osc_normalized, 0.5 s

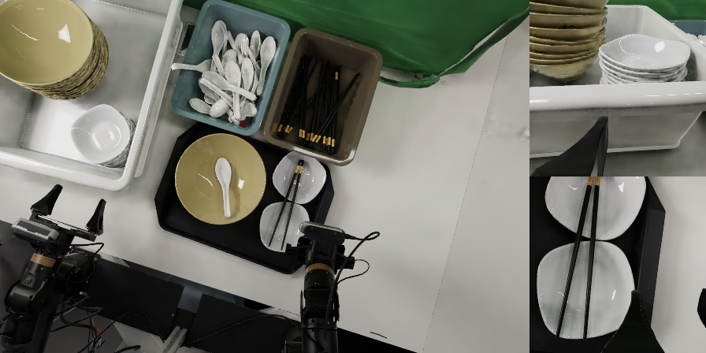R 261 -253 131, 44 0 -90, 11 -99 5, 50. L 184 294 144, 97 -1 -25, -2 -100 -2, 100. Camera 301 -111 966, 7 2 -100, 30 -95 0

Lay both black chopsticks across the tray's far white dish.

[0.140, 0.279, -0.166, 0.013, 0.385, -0.094, 0.08, 0.000, 0.000, 0.000, 0.000, 0.000, 0.000, -1.00]
